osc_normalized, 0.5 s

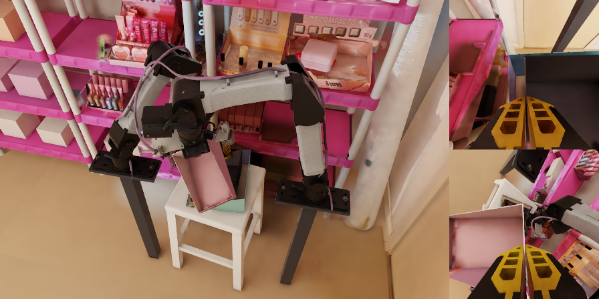R -19 54 358, 40 11 -91, 79 46 40, 2. L 182 -2 100, 2 -78 -63, -100 -4 1, 2. Camera -631 -157 1085, 64 13 -76, 20 -98 0

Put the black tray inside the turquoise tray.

[0.000, 0.000, 0.000, 0.000, 0.000, 0.000, 0.99, -0.001, 0.001, 0.007, 0.001, -0.006, -0.004, 0.68]
